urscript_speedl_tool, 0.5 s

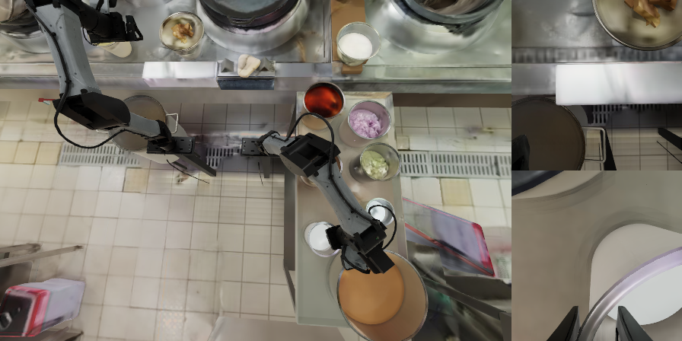R 239 772 -89, 0 99 -13, -96 -3 -27, 25. L -461 553 556, 2 89 45, 100 -2 -2, 98. Camera 870, -6 98 19, 100 6 0

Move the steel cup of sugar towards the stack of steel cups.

speedl(in_tool([0.000, 0.001, 0.000, 0.00, -0.01, 0.00]), a=5) # right
rq_move(212) # right
speedl(in_tool([0.000, 0.000, 0.000, 0.00, 0.00, 0.00]), a=5) # left
rq_move(0) # left
